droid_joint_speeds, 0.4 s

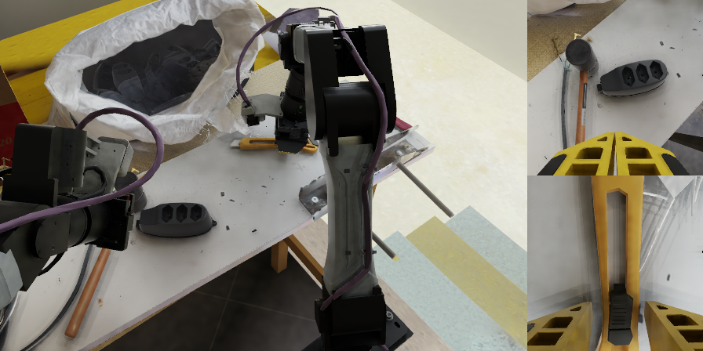R joints -29 124 93 -57 -10 -83, 377 -410 14, 12 13 -98, 80 -60 2, 36. L joints -43 86 69 -33 2 3, 293 -49 171, 45 -45 -77, -72 -69 -1, 0. Camera -123 2 701, 51 -37 -78, -59 -81 0

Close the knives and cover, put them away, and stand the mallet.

[0.01, -0.35, -0.16, 0.05, -0.01, 0.11, 1.00, 0.00, 0.00, 0.00, 0.00, 0.00, 0.00, 1.00]
